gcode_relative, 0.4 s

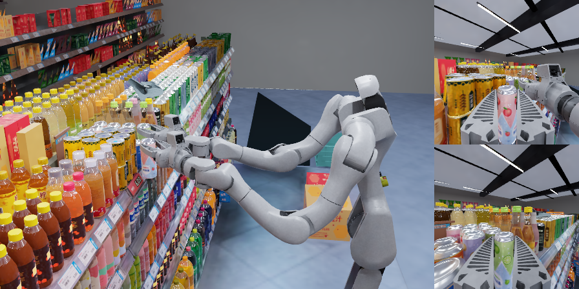R 692 -193 127, 83 -55 0, -55 -83 0, 53. L 600 26 140, 76 -65 0, -65 -76 0, 53. Base. Camera 55 1575 733, 17 -92 -34, -98 -18 0

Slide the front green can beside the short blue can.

T1 G91 G1 X-8.2 Y3.2 Z6.7 A0.5 B0.8 C0.0 S45.3
T2 G91 G1 X0.0 Y0.0 Z0.0 A0.0 B0.0 C0.0 S45.7
